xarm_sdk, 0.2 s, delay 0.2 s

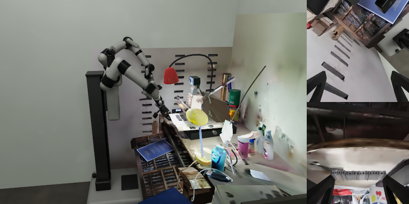R 450 79 44, 49 4 -87, -12 99 -2, 66. L 307 176 225, 1 1 -100, -71 -70 -1, 89. Camera 27 -1746 872, 15 93 -34, 99 -16 0
right.set_servo_cartesian([449.7, 79.0, 43.5, -178.8, 29.6, -172.5])
right.set_gripper_position(622)
left.set_servo_cartesian([307.5, 175.9, 224.7, -179.2, 0.4, -45.5])
left.set_gripper_position(842)

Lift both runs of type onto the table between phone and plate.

right.set_servo_cartesian([464.6, 88.8, 31.7, -180.0, 29.7, -173.7])
right.set_gripper_position(574)
